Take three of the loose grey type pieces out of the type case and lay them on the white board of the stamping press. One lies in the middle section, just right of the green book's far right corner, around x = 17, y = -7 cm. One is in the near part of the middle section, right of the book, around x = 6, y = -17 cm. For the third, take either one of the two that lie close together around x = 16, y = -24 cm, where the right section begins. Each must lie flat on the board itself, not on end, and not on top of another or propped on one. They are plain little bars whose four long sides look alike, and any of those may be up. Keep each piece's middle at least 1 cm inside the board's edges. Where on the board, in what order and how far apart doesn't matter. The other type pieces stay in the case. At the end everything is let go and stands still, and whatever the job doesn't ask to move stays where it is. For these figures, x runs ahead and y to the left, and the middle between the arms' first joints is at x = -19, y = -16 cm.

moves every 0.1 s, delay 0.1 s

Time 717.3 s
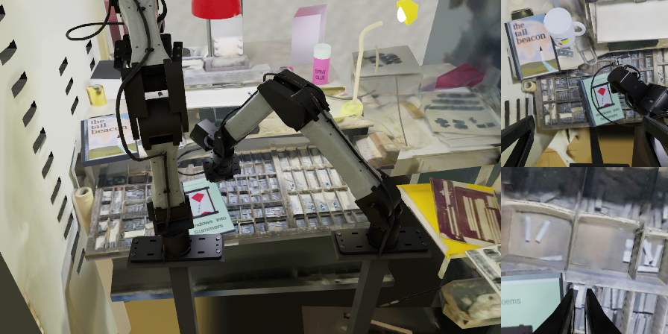C537 R478714508488588545596498529012 L446614482498588547600500504098

R503504498
R503503498
R503503498
R503503498
R503503498
R503503498
R503503498
R503503498
R503503498
R503503498
R503503498
R503502498
R502501499
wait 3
R500504500
R501508500
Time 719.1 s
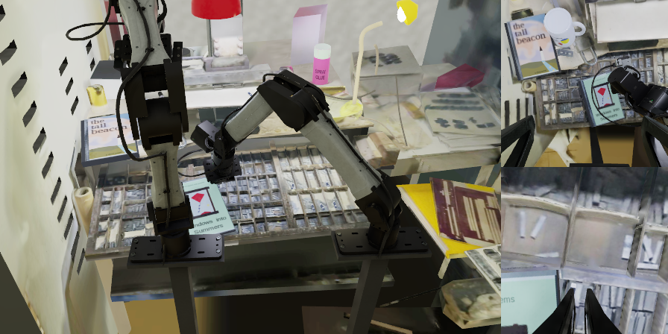C537 R478714508489589545596498529012 L446614482498588547600500504098

R502511499
R503512498
R504510498
R505513496497500497500
R506515495497500497500
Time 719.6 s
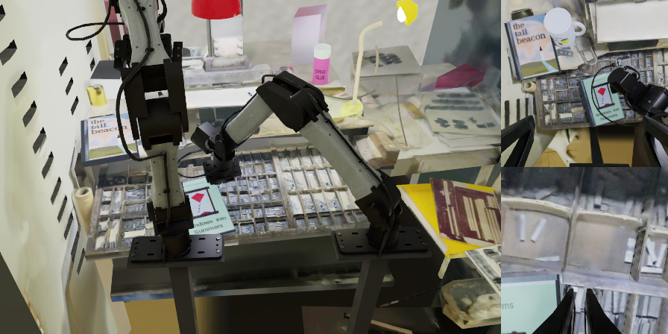C537 R478715508488588546596499528012 L446614482498588547600500504098

R507517494496500496500
R508520493496500496500
R508520494496500496500
R508519494496499496500
R508519494495499496500
R508520493495499496500
R508519494495499496500
R508519494495499496500
R508519494495499496500
R508519494496499496500
R512519493496499496494
R517520492495499496494
